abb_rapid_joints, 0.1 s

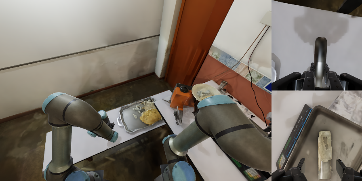R joints 2 -79 91 -102 -91 46, 155 -841 433, 0 0 -100, 73 -69 0, 64. L joints 62 -55 136 -172 -90 -54, 420 212 62, -1 0 -100, -46 89 0, 19. Camera -48 -41 1173, 65 -3 -76, -7 -100 -2
T_ROB_R: MoveAbsJ [2.3,-78.5,90.6,-102.3,-90.7,46.4], vmax, fine, tool0;
T_ROB_R: g_MoveTo 63.5;
T_ROB_L: MoveAbsJ [62.5,-54.9,135.8,-171.5,-90.5,-53.9], vmax, fine, tool0;
T_ROB_L: g_MoveTo 19.5;

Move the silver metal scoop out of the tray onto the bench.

T_ROB_R: g_MoveTo 63.0;
T_ROB_L: MoveAbsJ [62.5,-53.9,135.6,-172.4,-90.5,-53.9], vmax, fine, tool0;
T_ROB_L: g_MoveTo 0.0;
